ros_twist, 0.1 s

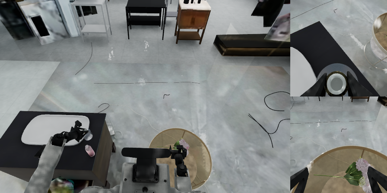R 442 -231 290, 94 2 -35, 2 -100 -2, 89. L 475 463 438, 65 -45 -61, -57 -82 0, 30. Camera -64 -2 1464, 66 2 -75, 4 -100 0

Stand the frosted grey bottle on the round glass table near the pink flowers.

right_twist: {linear: {x: 0.000, y: 0.000, z: 0.000}, angular: {x: 0.00, y: 0.00, z: 0.00}}
right_gripper: {position: 0.089}
left_twist: {linear: {x: -0.016, y: -0.136, z: 0.022}, angular: {x: 0.05, y: -0.01, z: -0.13}}
left_gripper: {position: 0.000}
